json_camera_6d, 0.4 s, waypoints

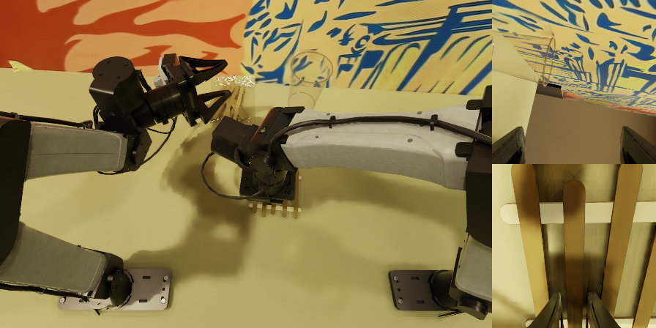R 41 70 603, 0 43 90, 99 10 -5, 18. L -46 -157 527, 86 -43 27, -5 -60 -80, 64. Camera 587, 1 -43 -90
{"right": {"position": [0.041, 0.070, 0.603], "rotation": [0.110, -0.896, 0.430, 0.994, 0.100, -0.045], "gripper": 0.018}, "left": {"position": [-0.046, -0.157, 0.527], "rotation": [-0.512, -0.672, 0.536, -0.048, -0.600, -0.799], "gripper": 0.064}}

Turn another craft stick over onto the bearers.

{"right": {"position": [0.042, 0.073, 0.608], "rotation": [0.110, -0.892, 0.439, 0.994, 0.098, -0.050], "gripper": 0.004}, "left": {"position": [-0.046, -0.157, 0.527], "rotation": [-0.509, -0.668, 0.543, -0.054, -0.605, -0.795], "gripper": 0.064}}
